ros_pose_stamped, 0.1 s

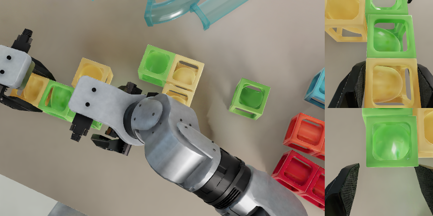R 204 111 26, -2 57 -82, 100 3 0, 62. L 200 210 28, 1 -68 -73, -100 -4 2, 45. Camera 126 -17 678, 19 8 -98, 39 -92 0
right_pose: {position: {x: 0.2042, y: 0.1106, z: 0.0265}, orientation: {x: -0.664, y: -0.685, z: -0.208, w: 0.216}}
right_gripper: {position: 0.0616}
left_pose: {position: {x: 0.1998, y: 0.2098, z: 0.0280}, orientation: {x: 0.674, y: -0.641, z: 0.259, w: 0.261}}
left_gripper: {position: 0.0450}

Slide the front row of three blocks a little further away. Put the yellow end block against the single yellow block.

right_pose: {position: {x: 0.2025, y: 0.1150, z: 0.0244}, orientation: {x: -0.664, y: -0.684, z: -0.206, w: 0.221}}
right_gripper: {position: 0.0612}
left_pose: {position: {x: 0.1995, y: 0.2091, z: 0.0261}, orientation: {x: 0.672, y: -0.644, z: 0.256, w: 0.260}}
left_gripper: {position: 0.0000}
